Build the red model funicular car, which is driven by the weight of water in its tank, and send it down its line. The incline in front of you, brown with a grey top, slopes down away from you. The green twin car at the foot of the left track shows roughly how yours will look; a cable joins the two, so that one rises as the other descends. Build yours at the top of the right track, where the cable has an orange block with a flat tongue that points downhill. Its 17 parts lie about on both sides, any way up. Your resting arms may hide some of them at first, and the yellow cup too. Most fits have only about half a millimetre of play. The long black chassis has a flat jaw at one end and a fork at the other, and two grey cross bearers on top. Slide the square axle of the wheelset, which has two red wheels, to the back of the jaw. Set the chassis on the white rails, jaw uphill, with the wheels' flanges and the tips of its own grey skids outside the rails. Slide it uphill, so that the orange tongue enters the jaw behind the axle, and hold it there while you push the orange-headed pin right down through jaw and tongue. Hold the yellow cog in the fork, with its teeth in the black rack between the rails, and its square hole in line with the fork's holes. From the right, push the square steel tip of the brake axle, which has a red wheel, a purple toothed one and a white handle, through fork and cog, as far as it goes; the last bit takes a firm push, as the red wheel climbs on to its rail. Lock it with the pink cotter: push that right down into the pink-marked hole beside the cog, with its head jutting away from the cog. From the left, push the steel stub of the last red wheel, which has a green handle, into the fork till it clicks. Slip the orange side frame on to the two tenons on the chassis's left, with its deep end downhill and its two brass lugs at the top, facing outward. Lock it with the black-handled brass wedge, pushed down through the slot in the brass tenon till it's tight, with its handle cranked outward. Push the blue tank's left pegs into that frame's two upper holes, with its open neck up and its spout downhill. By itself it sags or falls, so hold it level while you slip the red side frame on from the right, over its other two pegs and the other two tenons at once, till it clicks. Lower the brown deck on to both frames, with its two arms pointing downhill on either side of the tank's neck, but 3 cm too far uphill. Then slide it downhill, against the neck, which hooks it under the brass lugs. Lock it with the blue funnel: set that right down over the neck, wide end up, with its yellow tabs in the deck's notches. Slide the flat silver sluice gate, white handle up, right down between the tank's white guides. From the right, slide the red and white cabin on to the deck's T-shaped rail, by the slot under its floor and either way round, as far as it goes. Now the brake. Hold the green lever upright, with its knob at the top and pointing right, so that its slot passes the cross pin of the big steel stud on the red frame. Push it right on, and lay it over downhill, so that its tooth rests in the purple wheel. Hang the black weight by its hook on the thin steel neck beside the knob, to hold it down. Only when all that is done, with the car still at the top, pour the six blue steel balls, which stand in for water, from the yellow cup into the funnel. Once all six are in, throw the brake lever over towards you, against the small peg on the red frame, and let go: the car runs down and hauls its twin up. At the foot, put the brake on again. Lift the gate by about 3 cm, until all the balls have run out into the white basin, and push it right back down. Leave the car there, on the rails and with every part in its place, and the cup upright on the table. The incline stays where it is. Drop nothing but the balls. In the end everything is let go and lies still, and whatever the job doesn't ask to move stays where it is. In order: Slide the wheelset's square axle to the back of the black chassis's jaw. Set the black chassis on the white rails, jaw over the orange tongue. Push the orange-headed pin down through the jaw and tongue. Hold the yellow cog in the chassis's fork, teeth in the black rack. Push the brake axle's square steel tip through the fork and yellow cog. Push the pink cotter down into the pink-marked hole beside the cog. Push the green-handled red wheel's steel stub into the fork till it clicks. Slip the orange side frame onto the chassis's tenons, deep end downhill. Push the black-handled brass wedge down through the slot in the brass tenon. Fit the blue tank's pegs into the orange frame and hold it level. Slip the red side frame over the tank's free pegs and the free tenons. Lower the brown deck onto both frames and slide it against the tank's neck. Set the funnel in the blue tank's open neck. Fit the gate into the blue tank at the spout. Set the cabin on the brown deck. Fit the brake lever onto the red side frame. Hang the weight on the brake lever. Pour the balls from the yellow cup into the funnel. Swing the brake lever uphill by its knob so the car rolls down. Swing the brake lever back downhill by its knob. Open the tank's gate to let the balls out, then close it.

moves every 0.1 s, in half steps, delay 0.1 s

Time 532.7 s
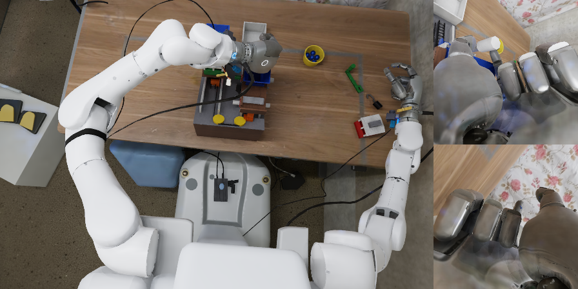C578 R660726356448532579415476453027e611693222 L533689360514554583599499484027e421655295

R643512356494528478500e505496429 L500492504
R629506359494526480500e504494435 L500494504
R614500367494524480500e504492439 L500494502
R500500500500500500500 L500494502
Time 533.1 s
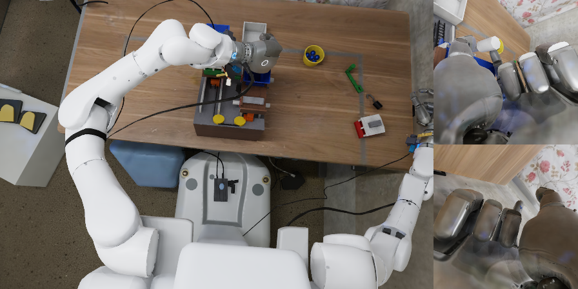C578 R679728336463541583407486465027e612693211 L533689360514554583599499484027e421655295

R500500500500500500500 L500492504
R525490486502506496500 L500492504
R523500484500506498500 L500494502
R504500498 L500494502
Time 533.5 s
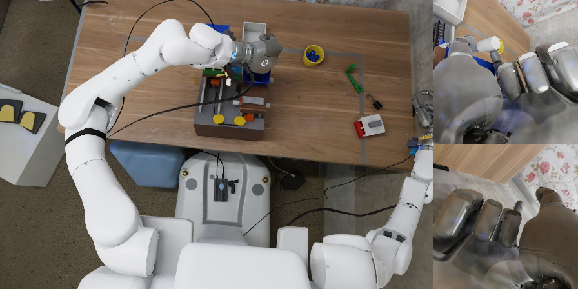C578 R679728335463542583407489465027e611693209 L533689360514554583599499484027e421655295

R504500498 L500492504
R482500478500506498512 L497488494
R462498455498508496512 L497482484
R446502439495508494506 L496478478
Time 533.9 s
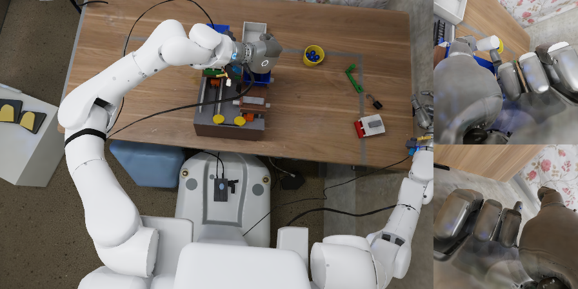C578 R677727333466542584406489467034e610694205 L533689359514554583599499484027e421655295

R466500455497506494500 L497484486
R464506457497506494513 L495484488
R459508452497508494513 L494484482
R448516443497508494507 L494480478
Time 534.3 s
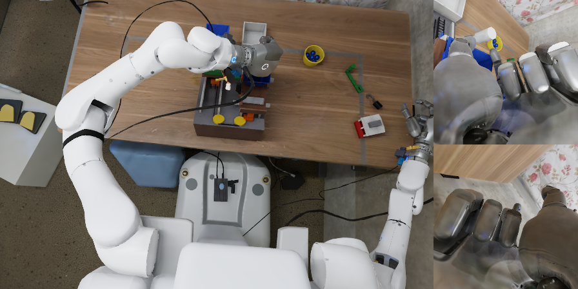C578 R669728324472545585404493472045e605694191 L532686355514554583599499484027e419654295

R466510461498504496500 L495484486
R468516463498504498511 L496490498
R464522455497508494511 L498496502
R457534448497508494506 L498496502
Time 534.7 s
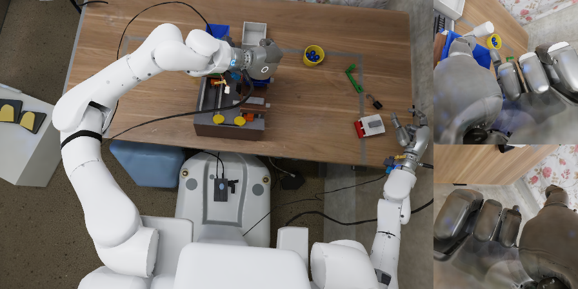C578 R662730316477546586403496477055e600694181 L532684353514553583599499484027e418654294

R464526463 L498496502
R473520472498504498500 L498496502
R478518476 L498496502
R476522476500504498500 L500496502
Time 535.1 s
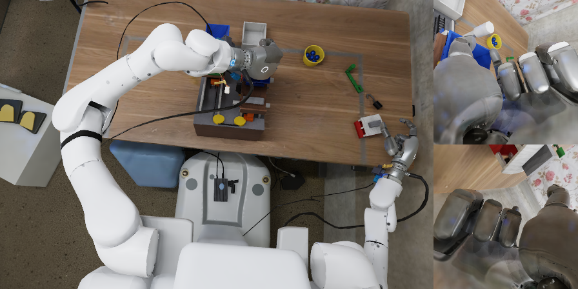C578 R655735309482548586402498480058e594694174 L532684353514553583599499484027e418654294

R482518478
R484514483500504500500
R489510487
R489510489
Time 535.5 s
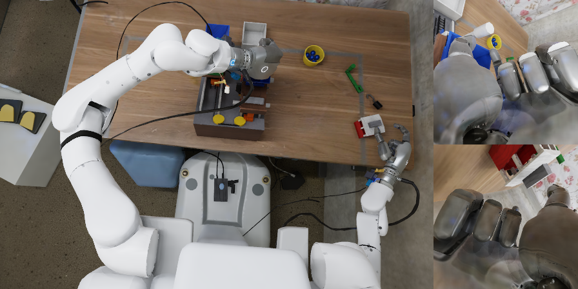C578 R651738305484548586402499483058e591695172 L531684353514553583599499485027e418654294

R491508489498502498500
R491508489
R491510489
R495508490
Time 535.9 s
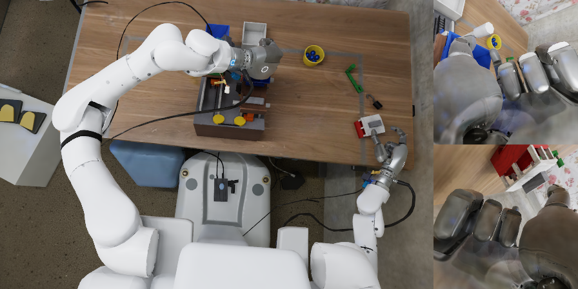C578 R650740304485549586401499483058e589694171 L532684353514553584599499484027e418654294

R499504494
R502502496
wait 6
R497506514
R494512527500502500500
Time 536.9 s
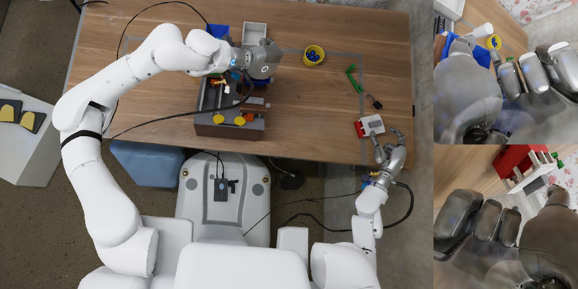C578 R649741303485549586401499484058e589695170 L532684353514553584599499485027e418654294

R494510527
R494508525
R498508520
R496508518
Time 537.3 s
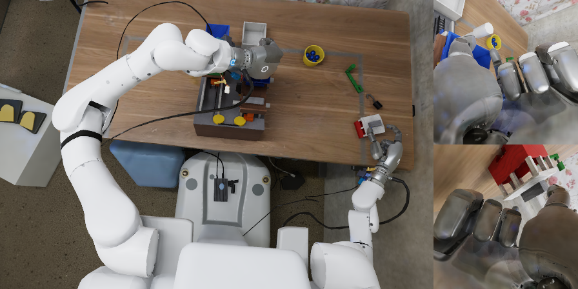C578 R648743308486549586401499484058e589697174 L532684353514553584599499485027e418654294

R498504518500502500500
R498506516
R496504516
R496506516
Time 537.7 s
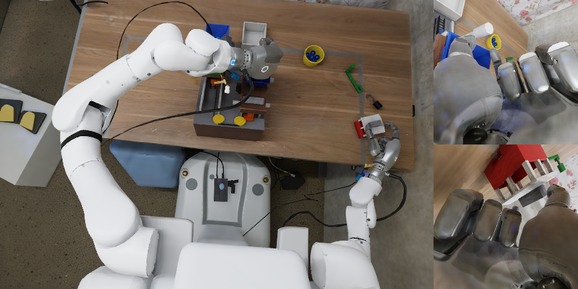C578 R648744310487549586401499485058e589698176 L532684353514553584599499485027e418654294

R499504510
R500500504
R500500502
hold
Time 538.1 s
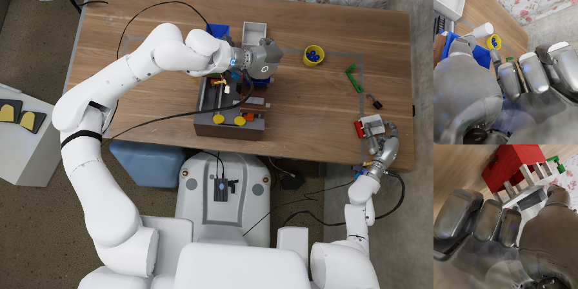C578 R648745312487549586401499485058e589699177 L532684353514553584599499485027e418654294

R500500502500500500460
R500500502500500500460
R500500502500500500465
R500500500500500500467
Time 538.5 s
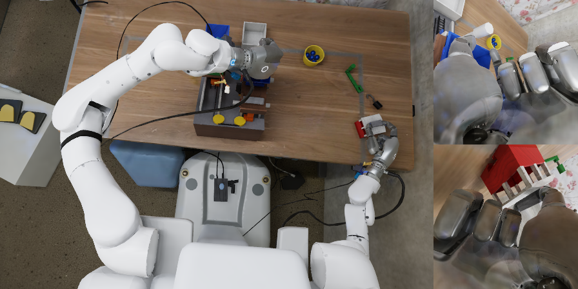C578 R648745312487549586401499485037e589699178 L532684353514553584599499485027e418654294

R500500500500500500467
R500500500500500500467
R500484500
R500470500
R502456500
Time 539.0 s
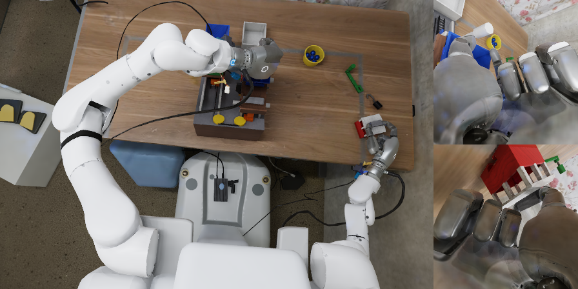C578 R647744312487550586401499486037e589699177 L532684353514553584599499485027e418654294

R502452502
R502468502
R500484500
R500494500
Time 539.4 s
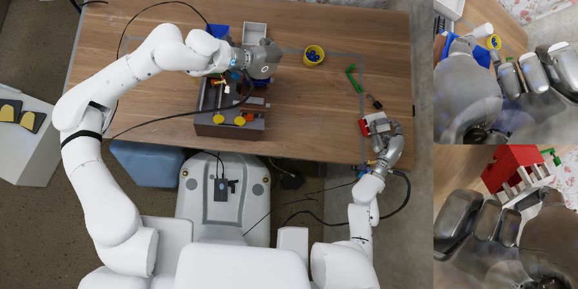C578 R647738312487550586401499485037e589697175 L532684353514553584599499485027e418654294

R502494500
R502494502
R502494502
R500494502
R500494502
R502494500
R502494500
R500494502
R500494502
R500494502
R474480502502490500490
R448466505502480500490
R434458506500476498490
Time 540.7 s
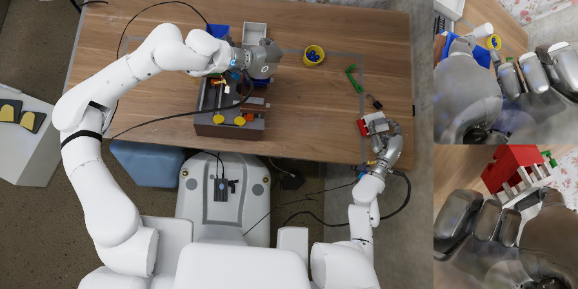C578 R644736312483549585402499481037e590696173 L532684353514553584599499485027e418654294

R458470502500484498490
R456470502500484500490
R446468501500480500490
R434458504502476500490
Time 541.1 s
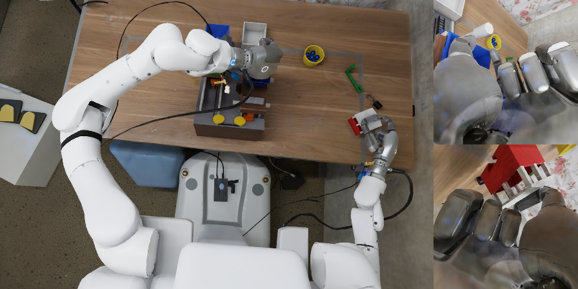C578 R634731313472550582405499469037e592692169 L532684353514553584599499485027e418654294

R456472502500484500490
R456472502500484500490
R446466503500480500490
R434458504502476498490
